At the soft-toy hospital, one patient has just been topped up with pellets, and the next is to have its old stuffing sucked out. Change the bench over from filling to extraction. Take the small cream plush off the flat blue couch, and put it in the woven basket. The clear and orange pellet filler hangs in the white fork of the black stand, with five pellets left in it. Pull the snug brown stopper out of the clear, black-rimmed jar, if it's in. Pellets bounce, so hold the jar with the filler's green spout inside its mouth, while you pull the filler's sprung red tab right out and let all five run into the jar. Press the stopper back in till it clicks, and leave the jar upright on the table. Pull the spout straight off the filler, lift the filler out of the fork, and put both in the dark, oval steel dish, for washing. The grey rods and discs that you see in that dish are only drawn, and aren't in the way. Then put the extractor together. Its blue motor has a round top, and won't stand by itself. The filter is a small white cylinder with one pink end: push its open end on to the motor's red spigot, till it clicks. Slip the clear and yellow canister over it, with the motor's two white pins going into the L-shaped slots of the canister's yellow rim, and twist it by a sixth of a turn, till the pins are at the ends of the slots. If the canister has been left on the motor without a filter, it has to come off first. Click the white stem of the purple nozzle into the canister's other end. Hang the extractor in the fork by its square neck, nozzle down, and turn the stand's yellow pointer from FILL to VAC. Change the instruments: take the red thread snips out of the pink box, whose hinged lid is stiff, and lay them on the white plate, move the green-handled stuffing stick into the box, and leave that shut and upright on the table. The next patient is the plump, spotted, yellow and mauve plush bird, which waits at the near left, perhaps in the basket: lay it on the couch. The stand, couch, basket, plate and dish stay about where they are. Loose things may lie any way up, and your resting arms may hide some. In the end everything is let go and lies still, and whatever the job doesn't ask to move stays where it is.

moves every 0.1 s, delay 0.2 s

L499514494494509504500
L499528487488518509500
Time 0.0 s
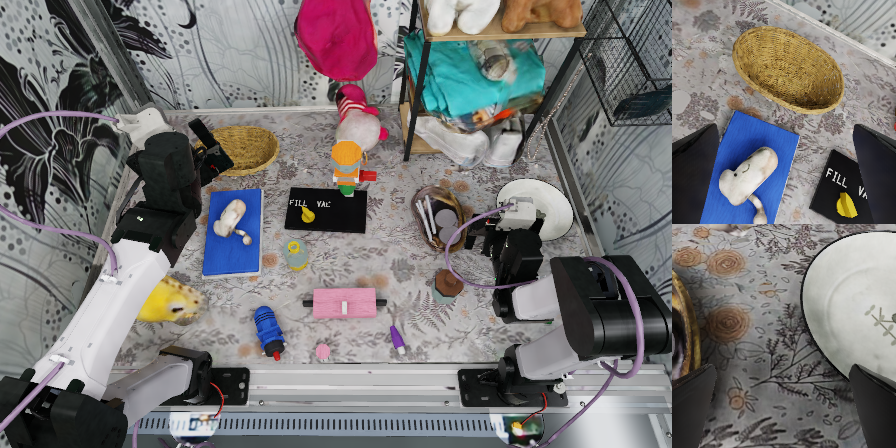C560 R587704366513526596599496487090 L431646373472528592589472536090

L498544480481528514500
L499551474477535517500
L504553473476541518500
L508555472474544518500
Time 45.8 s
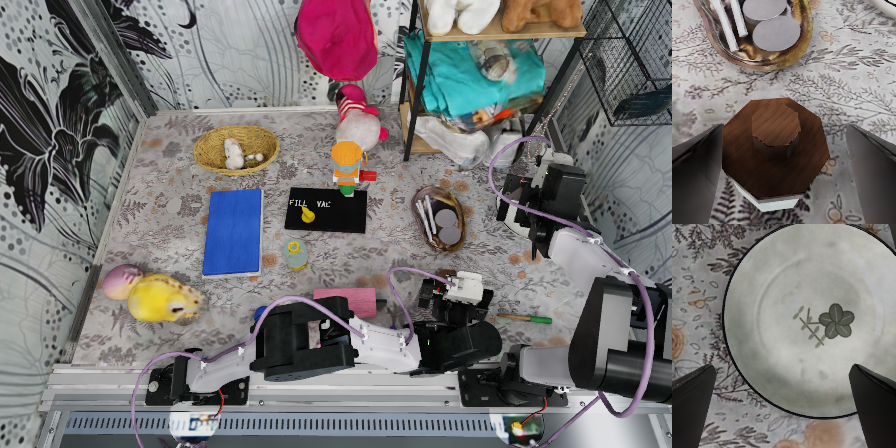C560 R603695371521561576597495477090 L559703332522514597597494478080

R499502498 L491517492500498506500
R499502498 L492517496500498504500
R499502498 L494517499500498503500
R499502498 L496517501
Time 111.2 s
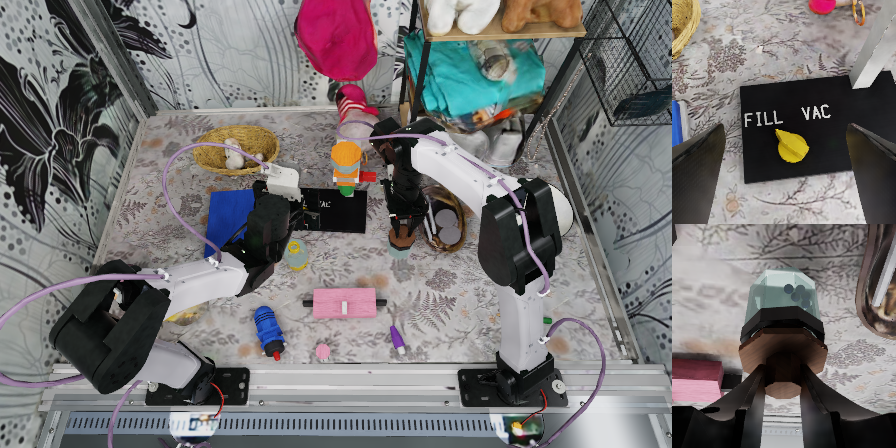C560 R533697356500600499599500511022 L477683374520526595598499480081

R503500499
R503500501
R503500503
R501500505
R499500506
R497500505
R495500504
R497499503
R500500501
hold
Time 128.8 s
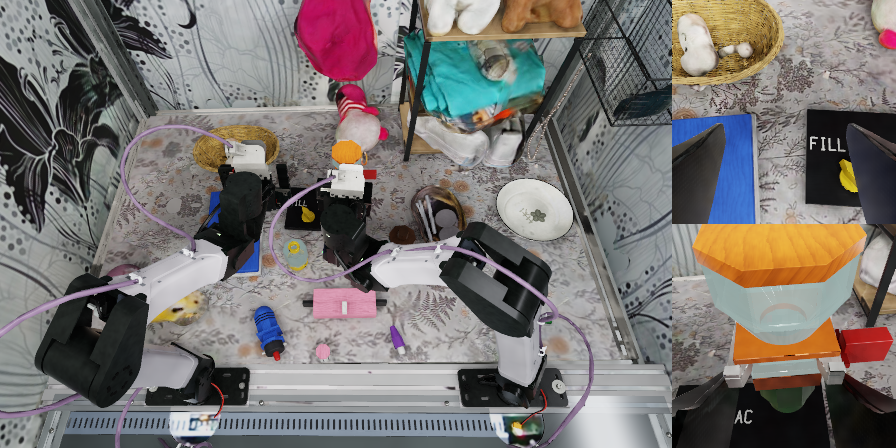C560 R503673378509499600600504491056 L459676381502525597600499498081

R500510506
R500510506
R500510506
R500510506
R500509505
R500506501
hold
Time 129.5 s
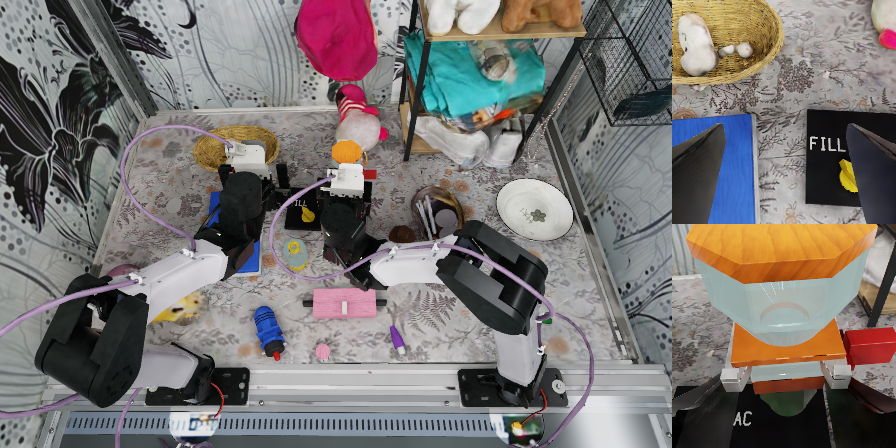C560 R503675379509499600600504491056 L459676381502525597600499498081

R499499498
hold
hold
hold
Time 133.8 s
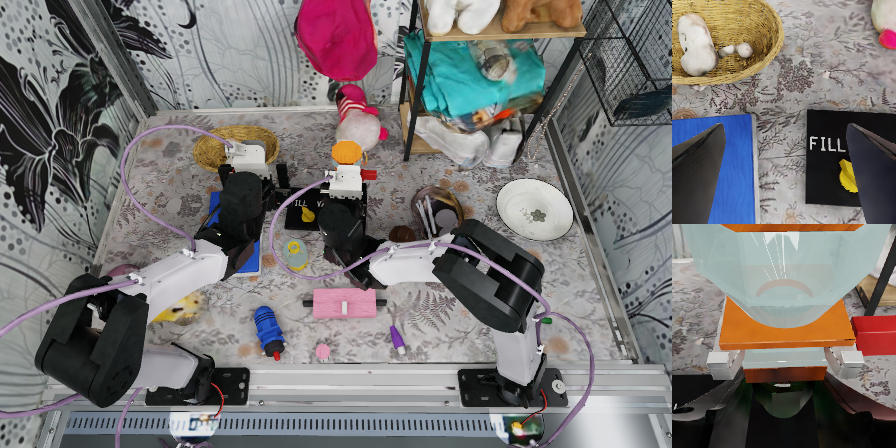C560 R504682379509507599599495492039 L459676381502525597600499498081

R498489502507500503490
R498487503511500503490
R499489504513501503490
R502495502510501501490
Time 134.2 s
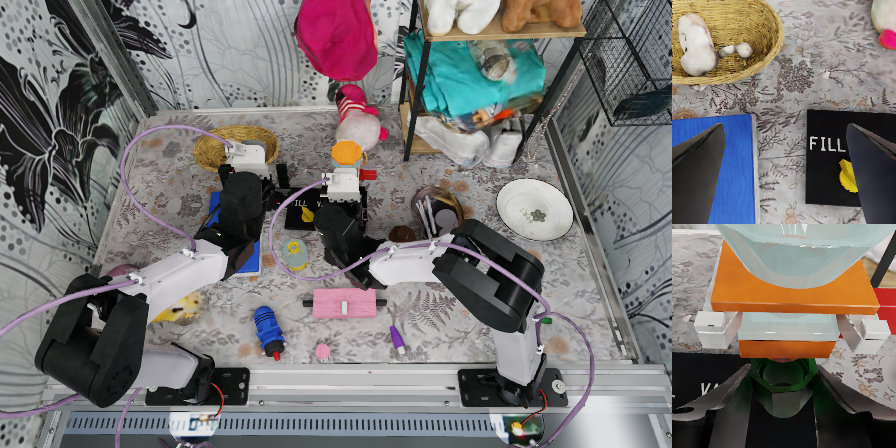C560 R503682379508506599600494492039 L459676381502525597600499498081

R505496500507501501490
R506493498501501502490
R505493496496501502490
R505495496496501502490
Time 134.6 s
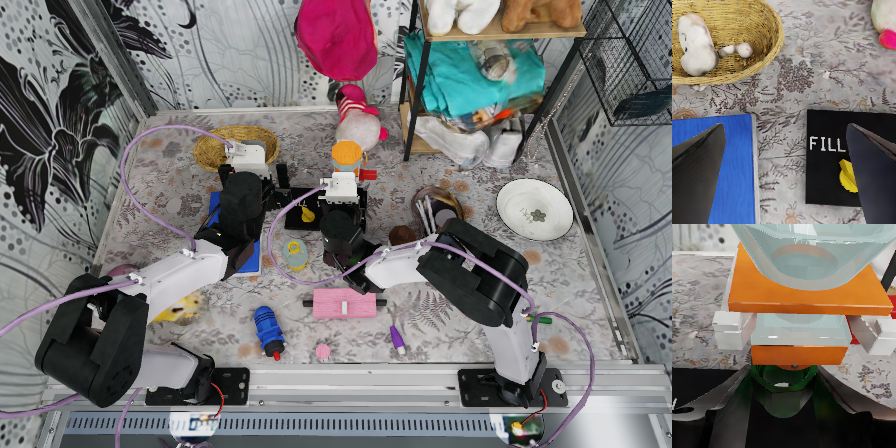C560 R503683380508500600600494492039 L459676381502525597600499498081

R504491496497501502490
R503486498500501504490
R503485498501501504490
R503484499502501505490
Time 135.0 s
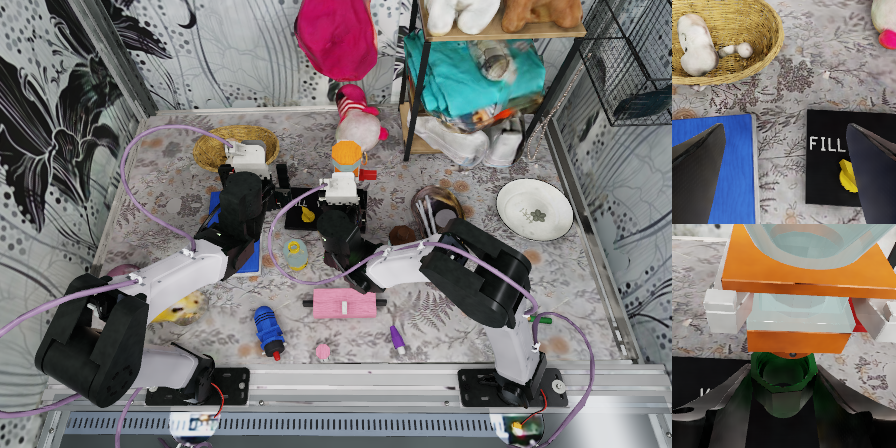C560 R504686379508505600599491492039 L459676381502525597600499498081

R502482499502501505490
R502482499502501505490
R502482499502501505490
R502481499503501505490
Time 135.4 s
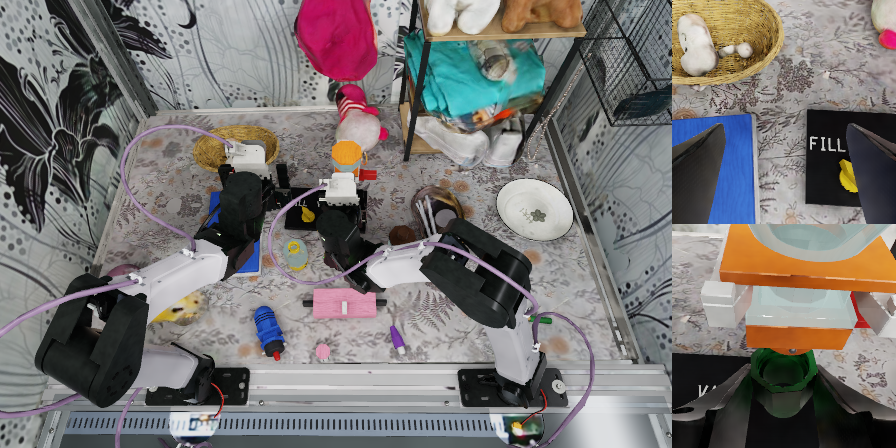C560 R504686379508505600599490492039 L459676381502525597600499498081

R502481499503501506490
R502481499503501506490
R502481500503501506490
R502481499503501506490
R502480499503501506490
R502481499503501506490
R502481499503501506490
R502481499503501505490
R499485493505501509490
R497489487508501513490
R498489468508501513490
R499491450506501511490
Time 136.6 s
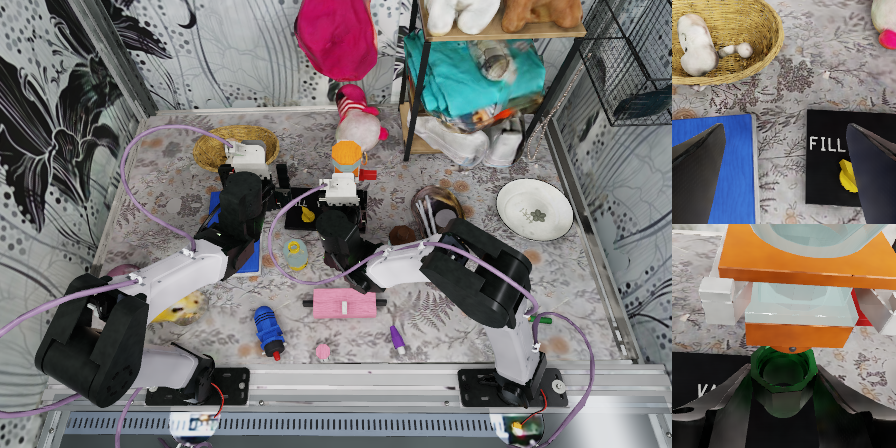C560 R504686379508505600599492492039 L459676381502525597600499498081

R506490446502502509490
R515479453501504510490
R524472474499508515490
R528477488496510516490
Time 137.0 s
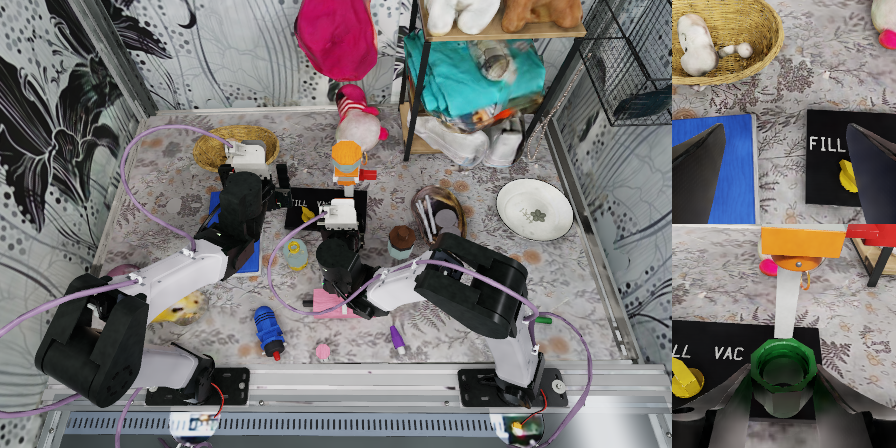C560 R502688366505503600600495495039 L459676381502525597600499498081

R527491497492511514490
R527503501489510511490
R528506504488511511490
R527501506488511513490
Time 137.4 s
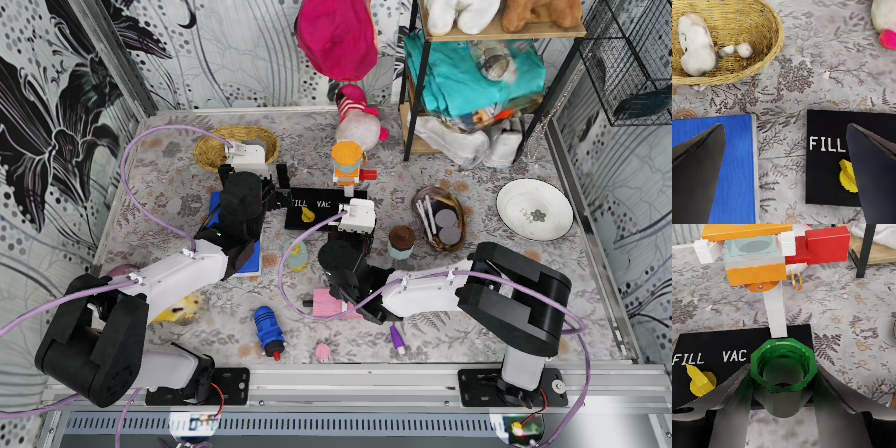C560 R507682361511509599599510488039 L459676381502525597600499498081

R527497506488511517490
R528496506486511519490
R534498507483513522490
R539500508479515525490
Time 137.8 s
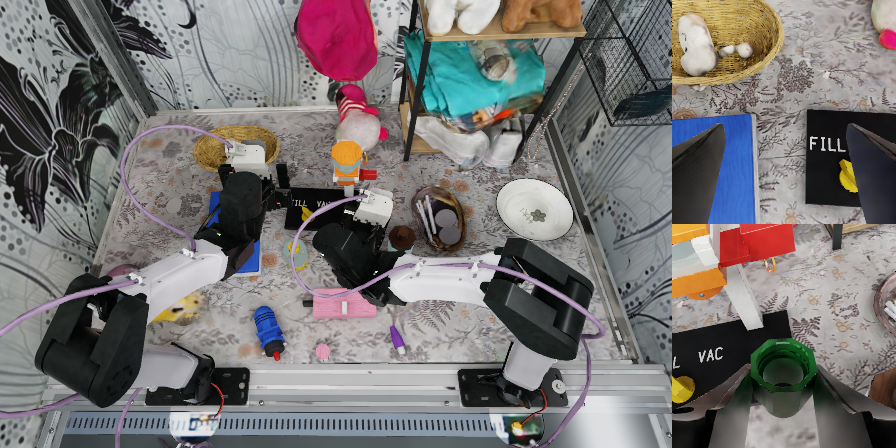C560 R514683364520523595595519476039 L459676381502525597600499498081

R546502508475518529490
R550503507471519532490
R551504505469520534490
R548504502468520535490
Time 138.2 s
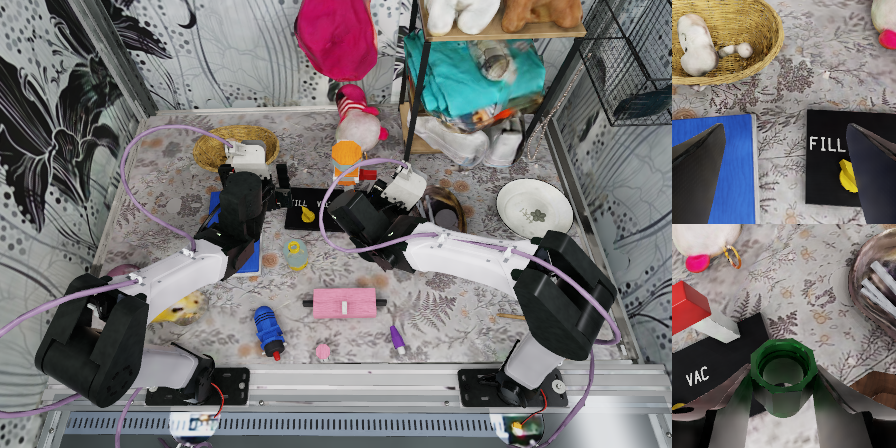C560 R525684369526544586585532458039 L459676381502525597600499498081

R544504500468519536490
R540503499468518536490
R538504499467518536490
R536507499466518536490
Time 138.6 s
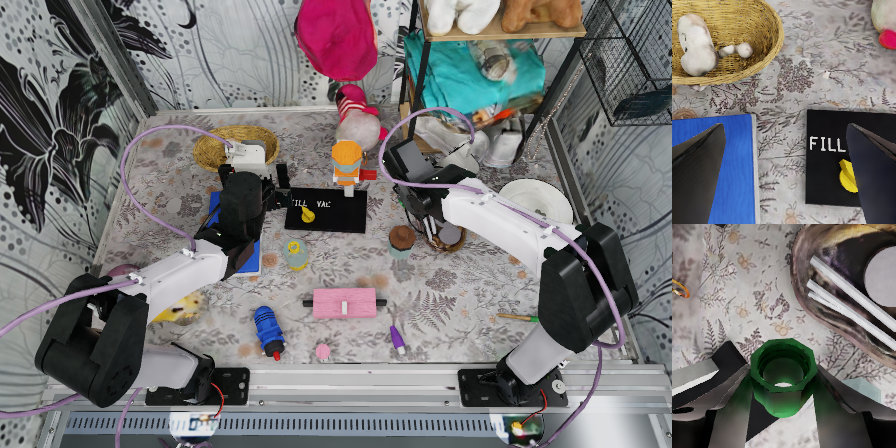C560 R544685376522577560555541427039 L459676381502525597600499498081

R526513507469515532490
R518516514472512529490
R503519514481506520490
R493521511488502513490
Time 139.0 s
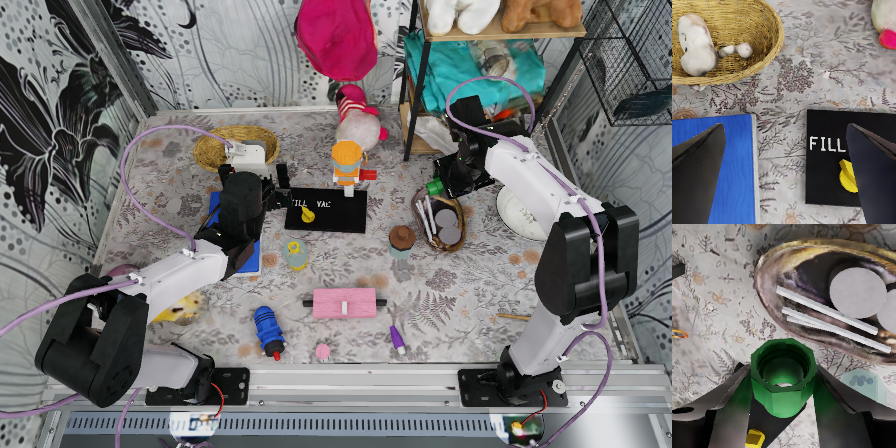C560 R558687381508593536529533410039 L459676381502525597600499498081

R489514499493500507490
R491503497497500504490
R494495499
R495494499
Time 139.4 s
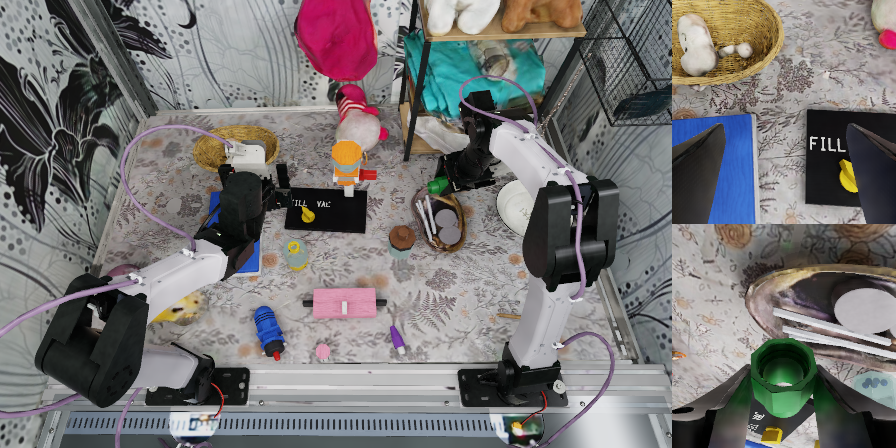C560 R558695385496597523521523405039 L459676381502525597600499498081

R496494499
R496494499
R496494499
R496494499
R496494499
R496494499
R497494499
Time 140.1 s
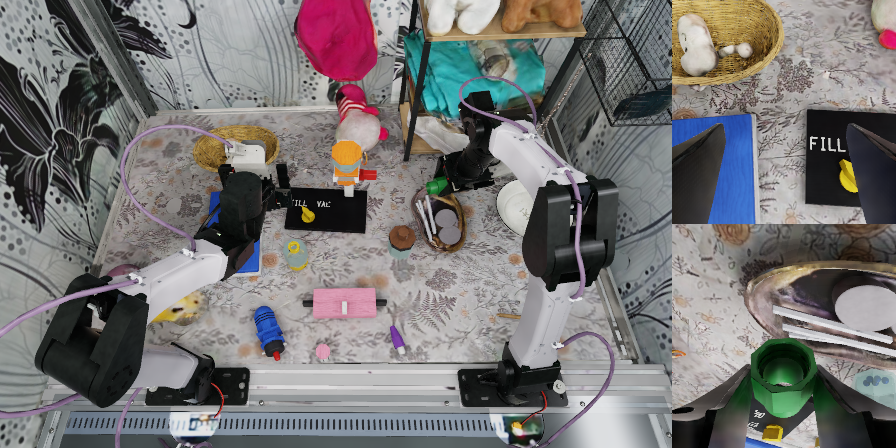C560 R558695385496597523521523405039 L459676381502525597600499498081

R498495499
R499496499
R500497499
R500498499
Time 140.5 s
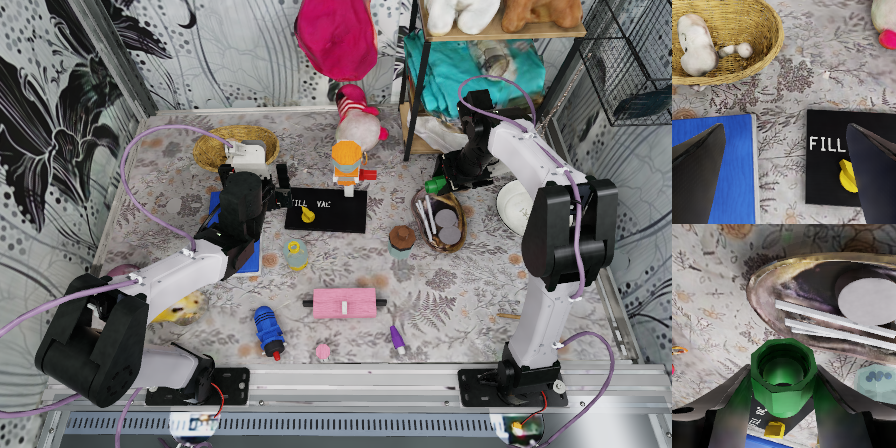C560 R557694386495597523520523405039 L459676381502525597600499498081

R500498499
R500498499
R500498499
R500498499
R500498499
R500498499
R500498499
R500498499
R501510499
R501522500
R502531500
R502535500
R501532503
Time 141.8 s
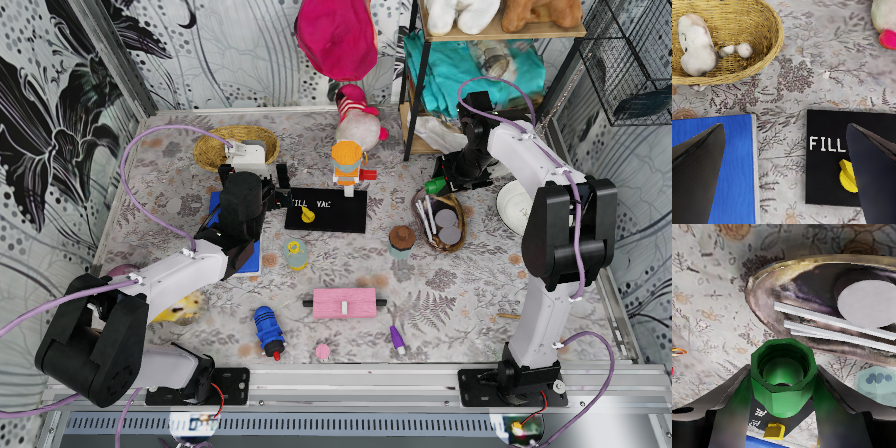C560 R557696385495597523520523405039 L459676381502525597600499498081

R501524505
R501524504
R502525502
R502528500
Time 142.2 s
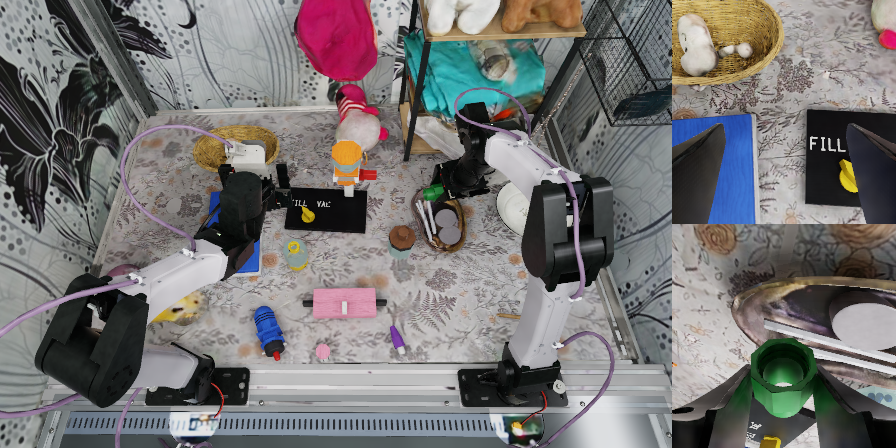C560 R557701385495597524520524405039 L459676381502525597600499498081

R503529498
R502526498
R503527498
R503528498497500500490
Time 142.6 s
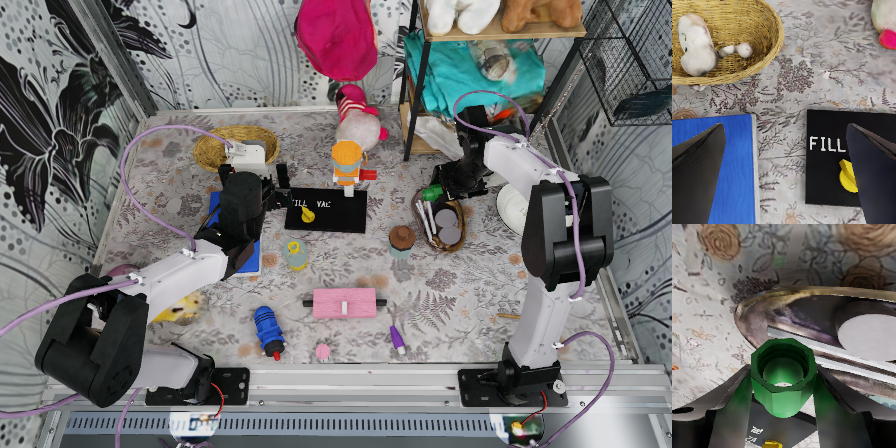C560 R557704386495597526520526406039 L459676381502525597600499498081

R502530498497500500490
R503528497496500500490
R503525497497500500490
R503521497497500500490
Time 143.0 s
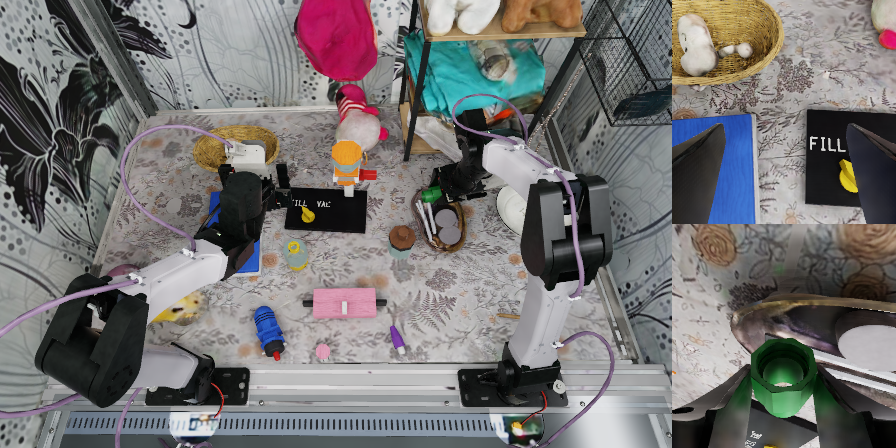C560 R557706386495596526520526406039 L459676381502525597600499498081

R504519497
R504518496497500499490
R504519496497500499490
R504519496497500499490
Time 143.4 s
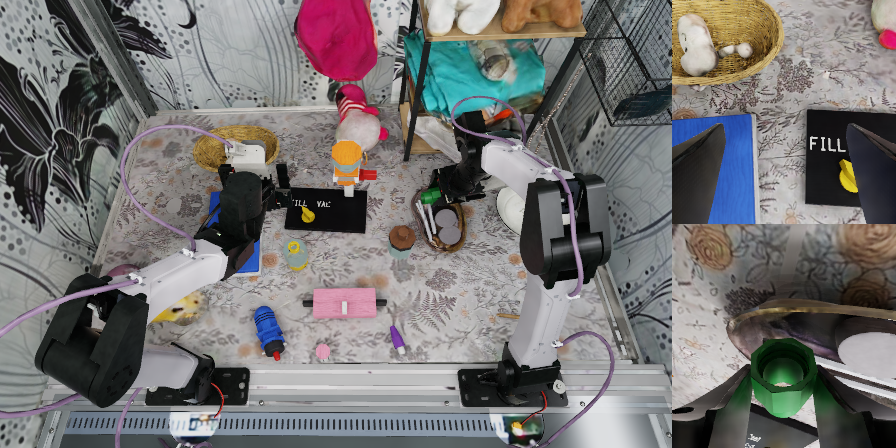C560 R557707386494596526520527406039 L459676381502525597600499498081

R504519496497500499490
R504519496497500499490
R504519496497500499490
R504517496497500499490
R503512498
R503505500
R502500501
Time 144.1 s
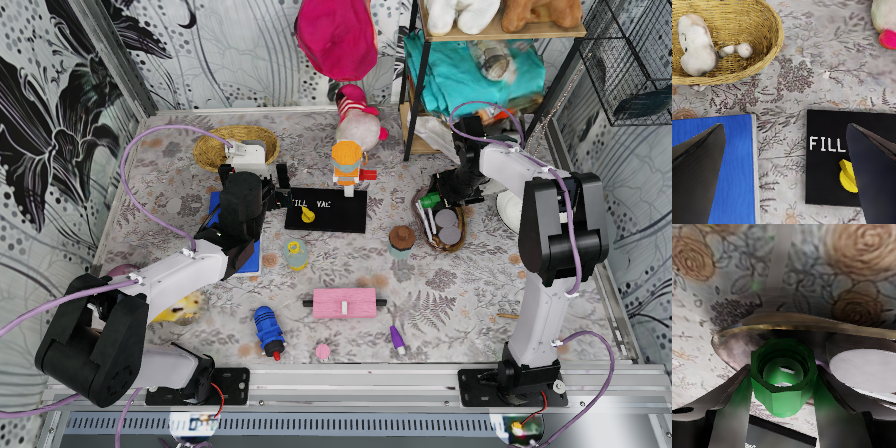C560 R557711385494597523520524405039 L459676381502525597600499498081

R502501500
R502500500
R502501500
R502501500
R502501500
R502500500
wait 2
R501500500499500499514
R501500499499500500512
R501500500499500500512
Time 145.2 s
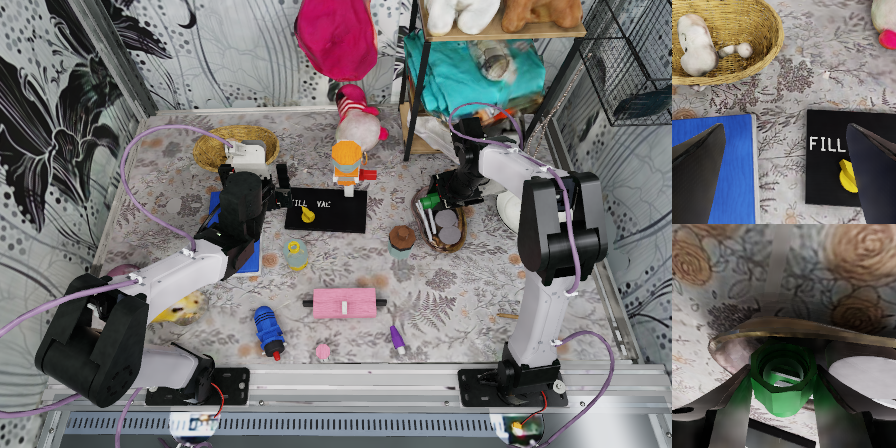C560 R557711385494597524520524405039 L459676381502525597600499498081

R502499500
hold
R500498500
R500498500
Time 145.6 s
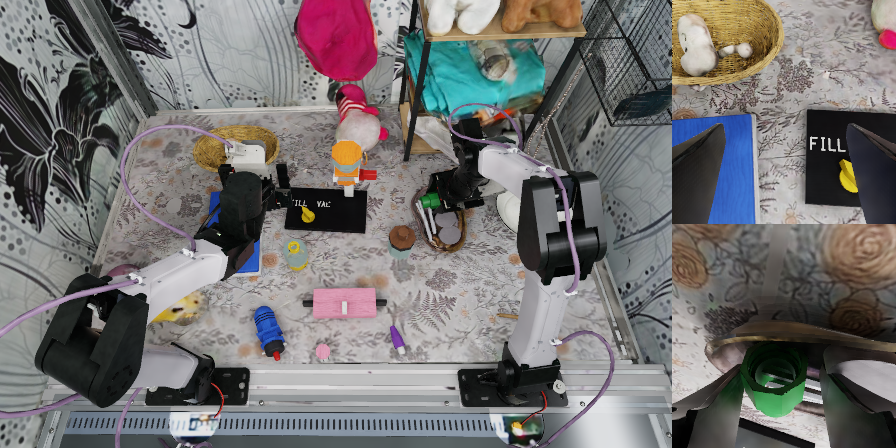C560 R557712385494597523520524405050 L459676381502525597600499498081

R500498500
R500498500
R500498500
R500498500
R501485496
R502472493
R503460491
R503447491
R503434492504500500500
R504428491505500500500
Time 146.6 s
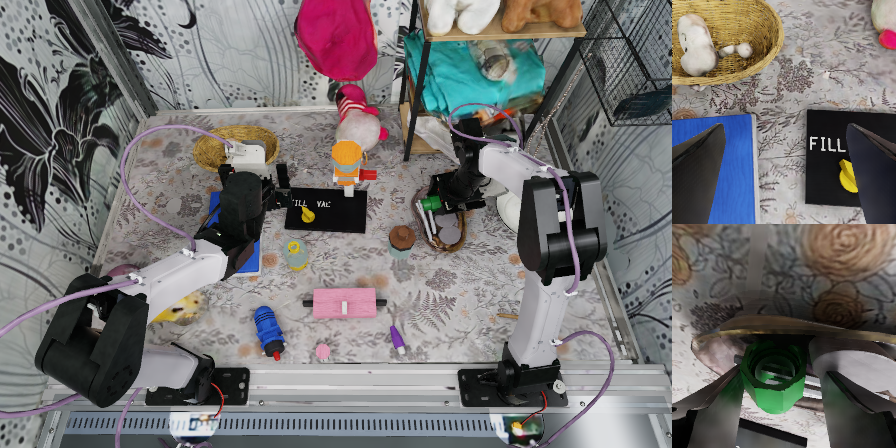C560 R557710382495598519521519404050 L459676381502525597600499498081

R502433476509498499500
R501443459511495496500
R491455459521488491506
R483464469530483486506
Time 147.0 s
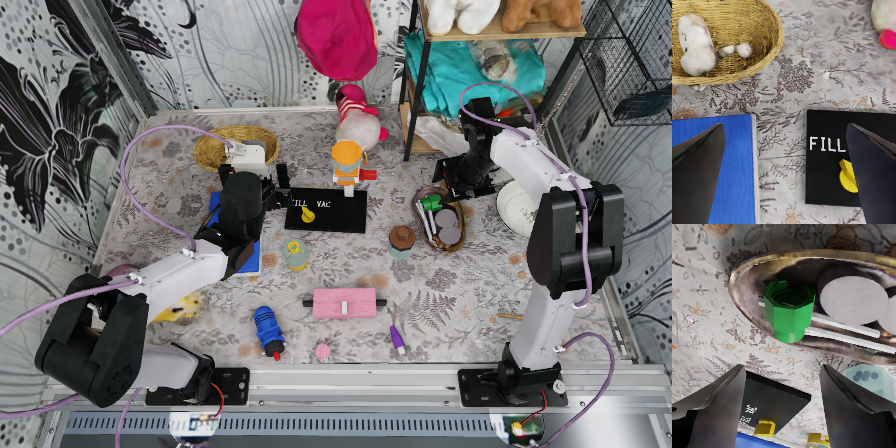C560 R558691379494596526522527406050 L459676381502525597600499498081

R472472487538477482513
R470474502543476481509
R473471511547477481514
R475466515550478482509
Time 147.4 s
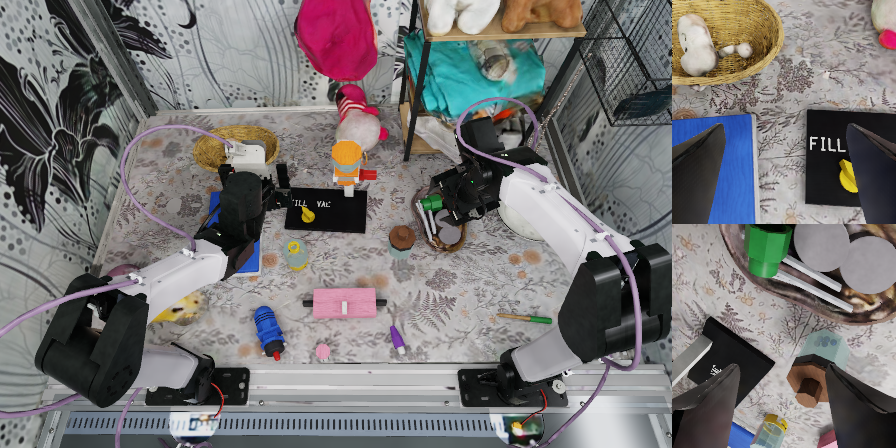C560 R551685366497590544542541419061 L459676381502525597600499498081

R474460515551478483514
R473455516552478484509
R472453515551479485514
R472452513550480486508
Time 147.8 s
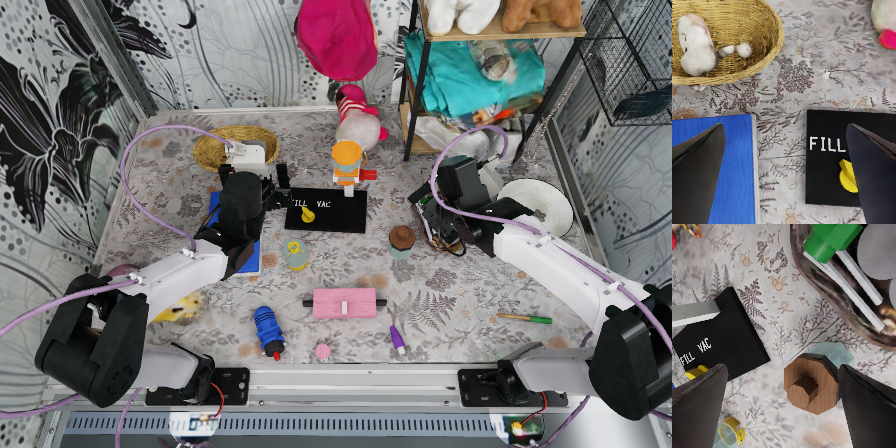C560 R542683364493565576572556459080 L459676381502525597600499498081

R472451511549481488508
R472448509549481489500
R472446506549481490500
R470444503548480491500
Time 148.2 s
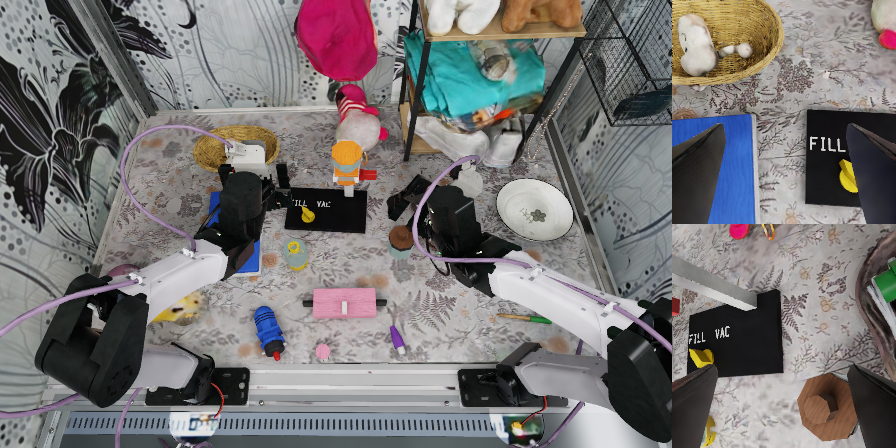C560 R533680364479536591586551499090 L459676381502525597600499498081

R466446499548477490500
R464448495549475489500
R462448493550473489500
R460445490551472489500
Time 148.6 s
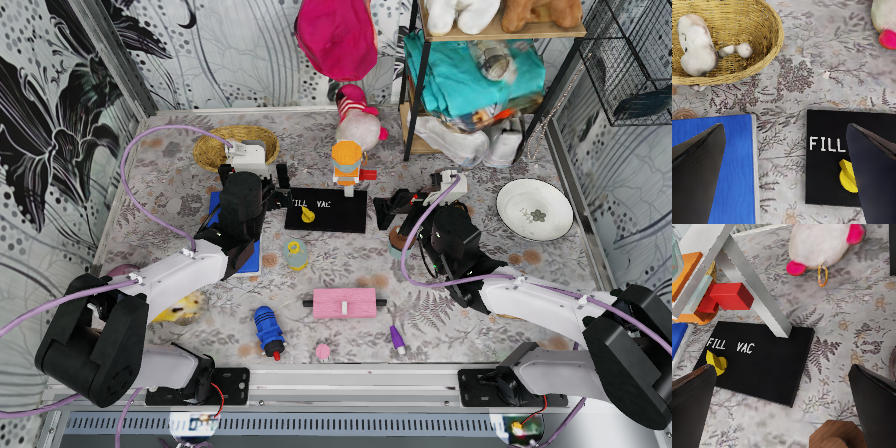C560 R527674366465510593589536529090 L459676381502525597600499498081

R461444500541478494500
R464444509532485498500
R475447510523491503500
R485452507518495505500
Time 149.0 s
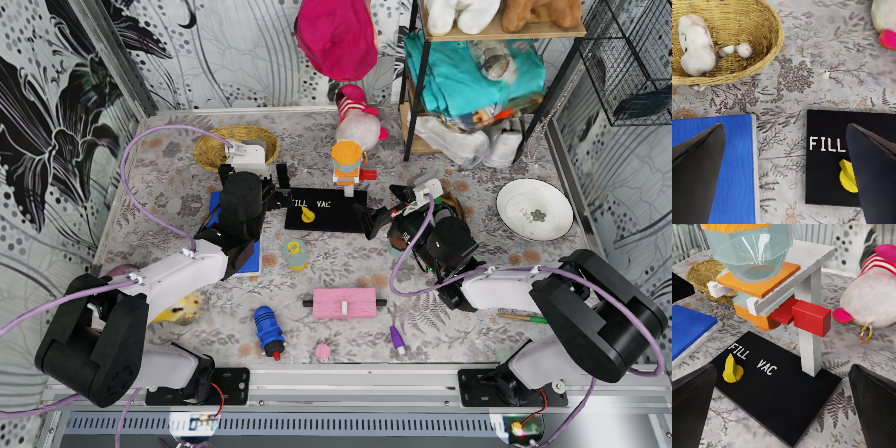C560 R514670366441488580579508560090 L459676381502525597600499498081

R495465499512497505500
R499473498509499505500
R499475499508499505500
R499474499508499505500
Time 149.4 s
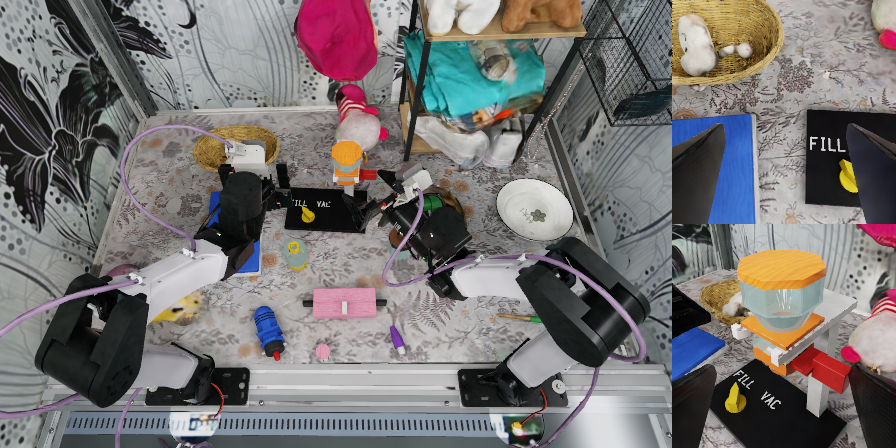C560 R510664368438481576577502563090 L459676381502525597600499498081

R499475499508499505500
R499475499507499505500
R499475499507499506500
R499475499507499506500
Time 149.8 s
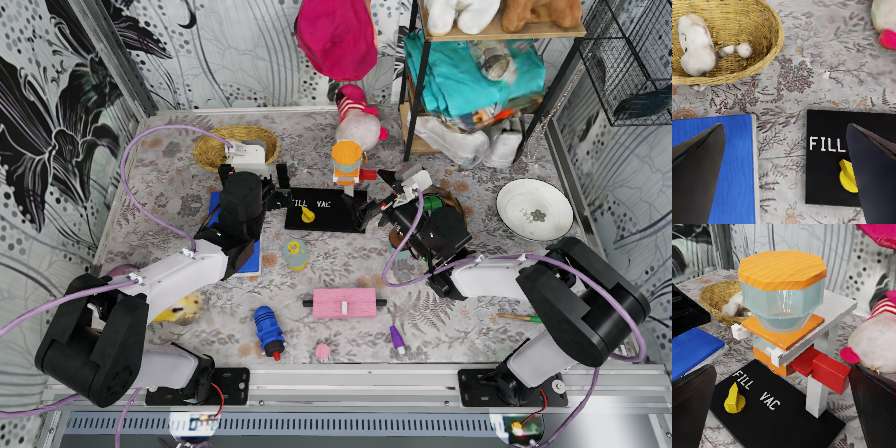C560 R510664368438481576577502563090 L459676381502525597600499498081

R499475499507499506500
R499475499507499506500
R499475499507499506500
R499477499507499505500
R500481499505499504500
R500488499503500503500
R501493500
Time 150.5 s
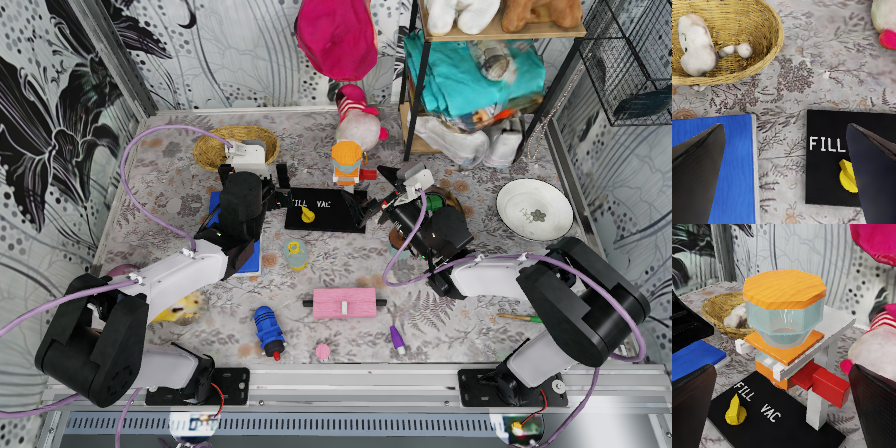C560 R510660368438476575577501564090 L459676381502525597600499498081

R501494500
R500495500
R500495500
R500496500
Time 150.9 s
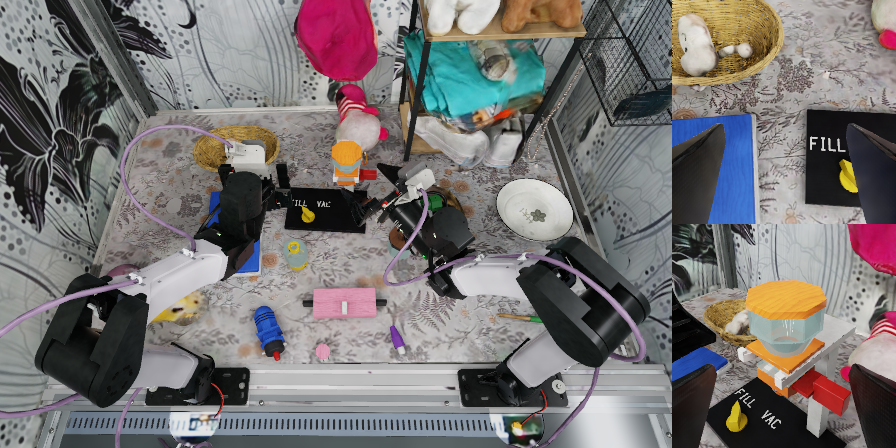C560 R510659368438474574577501564090 L459676381502525597600499498081

R500496500
R500496500
R500496500
R500496500
R500496500
R500497500
R500498499
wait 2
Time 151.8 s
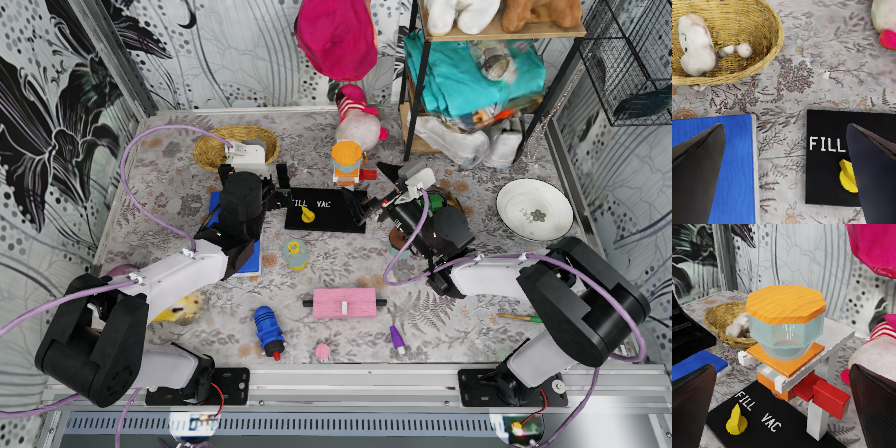C560 R510658368438474574577501564090 L459676381502525597600499498081

R501498500
R502498500
R501499500
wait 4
R494496510500499500485
R488493518500498500485
R486494519500498499489
R486506520497498497500
R488515518494498496500
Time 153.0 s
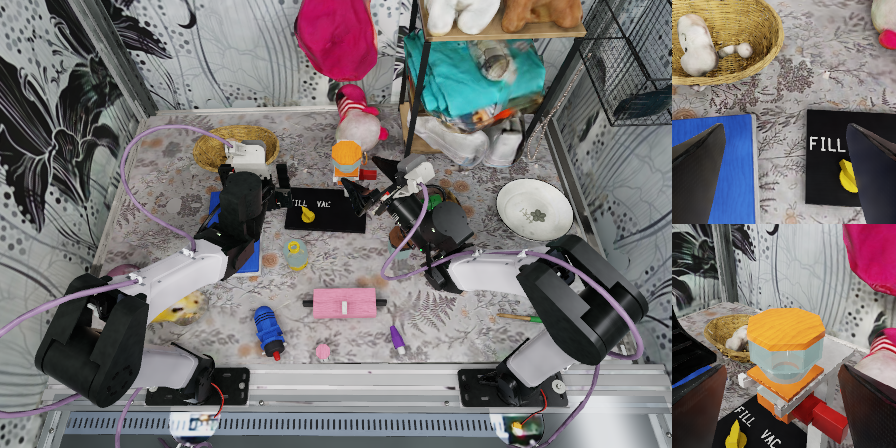C560 R507651372439468572576501565075 L459676381502525597600499498081

R490517515494498496500
R491515514494499496500
R491515511495499496500
R491514511495499497500
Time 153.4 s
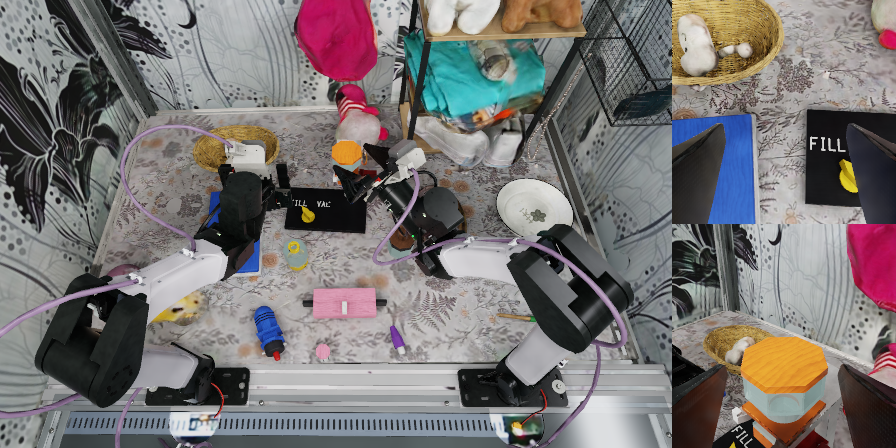C560 R505651375438469572576500565075 L459676381502525597600499498081

R493515509495499497500
R493517508495499496500
R493515508495499497500
R492514510495500497500
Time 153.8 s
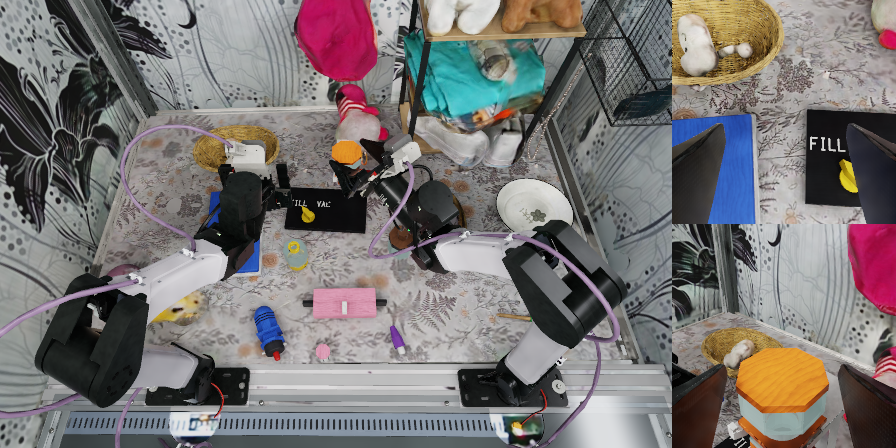C560 R503650378438469572576500565075 L459676381502525597600499498081

R492514510495500497500
R493516507495499497500
R495517505495499497500
R496517504495499497500
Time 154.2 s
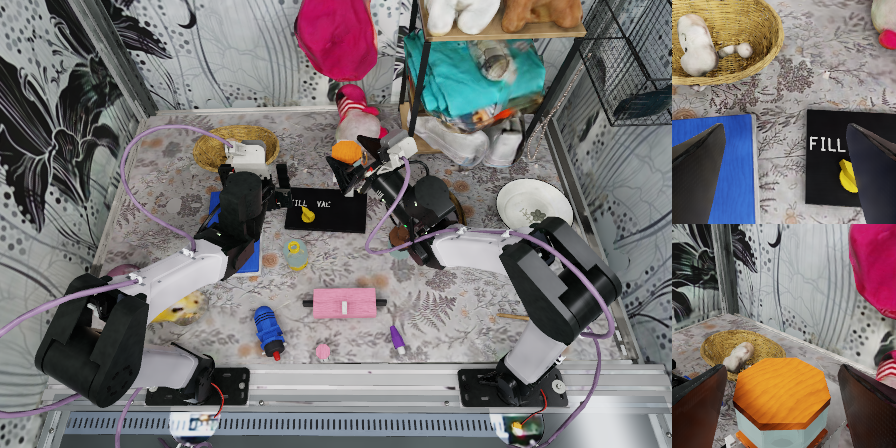C560 R501650380438469572576500566075 L459676381502525597600499498081

R496516503495499497500
R496516503495499497500
R496516503495499497500
R497515502495499497500
